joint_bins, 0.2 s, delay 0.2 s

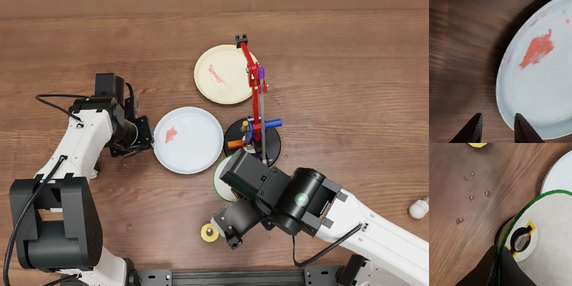R joints 55 77 69 -66 4 -74, 170 -23 193, 22 18 -96, 74 61 29, 4. L joints 0 101 65 -50 14 -16, 323 211 73, 7 -25 -97, 26 -93 26, 25. Camera 36 40 917, 32 1 -95, -2 -100 -1

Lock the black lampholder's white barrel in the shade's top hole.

128 128 128 128 128 128 0 126 136 119 146 131 125 70
